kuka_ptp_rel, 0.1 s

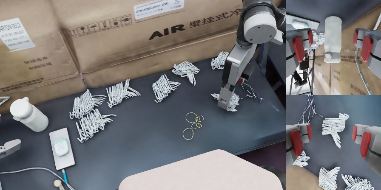R joints -34 74 -148 94 62 -121 27, 347 -377 71, -16 -12 -98, -60 80 0, 106. L joints -103 -58 60 -86 -82 105 -111, 421 402 94, 37 -76 -54, 90 44 0, 106. Camera 82 36 897, 38 -11 -92, -29 -96 0

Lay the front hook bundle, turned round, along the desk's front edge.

R: PTP_REL {A1 -1.13, A2 0.53, A3 1.04, A4 0.06, A5 -1.15, A6 -0.61, A7 0.11}
